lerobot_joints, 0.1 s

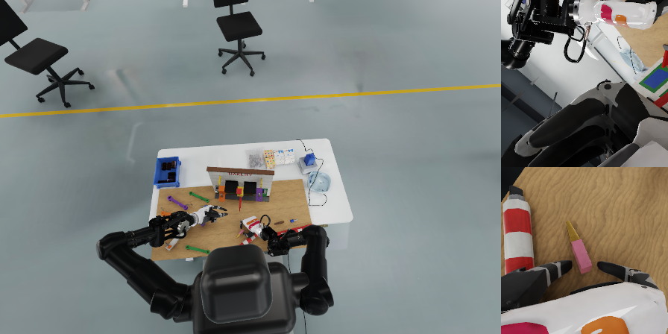R joints 55 -9 -27 78 -73 -37 -23, 315 14 22, -18 52 -83, 88 47 11, 27, tips -25 120 189, -26 168 196, -32 130 140, -50 131 137, -69 135 136. L joints -77 49 13 -109 -18 16 15, 354 86 248, 7 -99 -14, 68 15 -72, 34, tips 25 120 191, 26 174 196, 33 132 138, 50 134 137, 68 137 134. Camera 8 -25 1314, 49 -1 -87, -2 -100 0
{"right_j1.pos": 55.2, "right_j2.pos": -9.2, "right_j3.pos": -26.5, "right_j4.pos": 78.4, "right_j5.pos": -72.6, "right_j6.pos": -37.1, "right_j7.pos": -23.2, "right_grip.pos": 27, "right_thumb_x.pos": -24.8, "right_thumb_y.pos": 120.3, "right_thumb_z.pos": 188.8, "right_index_x.pos": -26.3, "right_index_y.pos": 168.0, "right_index_z.pos": 195.5, "right_middle_x.pos": -32.5, "right_middle_y.pos": 129.8, "right_middle_z.pos": 140.0, "right_ring_x.pos": -50.0, "right_ring_y.pos": 130.8, "right_ring_z.pos": 137.4, "right_little_x.pos": -69.3, "right_little_y.pos": 135.4, "right_little_z.pos": 136.0, "left_j1.pos": -76.8, "left_j2.pos": 48.9, "left_j3.pos": 13.0, "left_j4.pos": -109.3, "left_j5.pos": -17.7, "left_j6.pos": 15.8, "left_j7.pos": 15.5, "left_grip.pos": 34, "left_thumb_x.pos": 25.5, "left_thumb_y.pos": 119.8, "left_thumb_z.pos": 190.5, "left_index_x.pos": 26.4, "left_index_y.pos": 173.8, "left_index_z.pos": 195.7, "left_middle_x.pos": 32.8, "left_middle_y.pos": 132.1, "left_middle_z.pos": 138.5, "left_ring_x.pos": 49.8, "left_ring_y.pos": 134.0, "left_ring_z.pos": 136.9, "left_little_x.pos": 68.3, "left_little_y.pos": 136.7, "left_little_z.pos": 134.5}

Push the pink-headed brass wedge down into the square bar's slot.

{"right_j1.pos": 54.6, "right_j2.pos": -9.5, "right_j3.pos": -25.6, "right_j4.pos": 78.6, "right_j5.pos": -73.6, "right_j6.pos": -36.5, "right_j7.pos": -23.1, "right_grip.pos": 20, "right_thumb_x.pos": -24.6, "right_thumb_y.pos": 122.1, "right_thumb_z.pos": 188.3, "right_index_x.pos": -26.1, "right_index_y.pos": 166.3, "right_index_z.pos": 195.0, "right_middle_x.pos": -32.5, "right_middle_y.pos": 129.8, "right_middle_z.pos": 140.0, "right_ring_x.pos": -50.0, "right_ring_y.pos": 130.8, "right_ring_z.pos": 137.4, "right_little_x.pos": -69.3, "right_little_y.pos": 135.4, "right_little_z.pos": 136.0, "left_j1.pos": -76.8, "left_j2.pos": 48.9, "left_j3.pos": 13.0, "left_j4.pos": -109.3, "left_j5.pos": -17.7, "left_j6.pos": 15.8, "left_j7.pos": 15.5, "left_grip.pos": 31, "left_thumb_x.pos": 25.5, "left_thumb_y.pos": 119.7, "left_thumb_z.pos": 190.5, "left_index_x.pos": 26.4, "left_index_y.pos": 173.9, "left_index_z.pos": 195.7, "left_middle_x.pos": 32.8, "left_middle_y.pos": 132.1, "left_middle_z.pos": 138.5, "left_ring_x.pos": 49.8, "left_ring_y.pos": 134.0, "left_ring_z.pos": 136.9, "left_little_x.pos": 68.3, "left_little_y.pos": 136.7, "left_little_z.pos": 134.5}
